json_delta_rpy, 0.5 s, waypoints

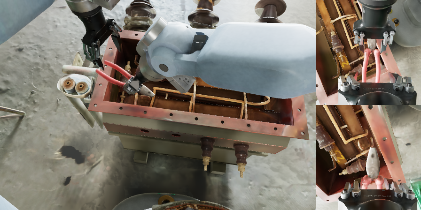R 451 125 749, 23 40 -89, -87 50 0, 51. L 479 173 831, -7 -11 -99, -86 50 0, 72. Camera 108 28 1380, 40 2 -92, 4 -100 0

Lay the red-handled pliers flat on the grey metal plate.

{"right": {"position": {"x": 1.3, "y": -0.2, "z": 3.0}, "rotation": {"roll": 0.0, "pitch": -0.4, "yaw": 0.1}, "grip": 0.10}, "left": {"position": {"x": -2.3, "y": -7.1, "z": -73.5}, "rotation": {"roll": -0.8, "pitch": 0.4, "yaw": 0.0}}}
